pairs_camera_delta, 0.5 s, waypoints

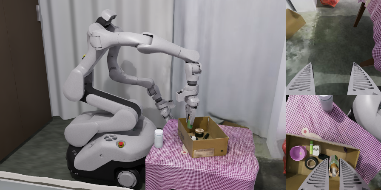R 286 162 1784, 0 94 35, -35 -32 88, 31. L 245 248 2300, 49 85 19, -25 35 -90, 119. Base. Camera 878, 0 -94 -34

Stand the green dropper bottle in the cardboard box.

R: position x=-18 y=+55 z=-4 rotation rx=-0.1 ry=+3.8 rz=+1.5 grip=-7 | L: position x=+0 y=+0 z=+0 | base forward=+0 left=+0 turn_left=+0.0
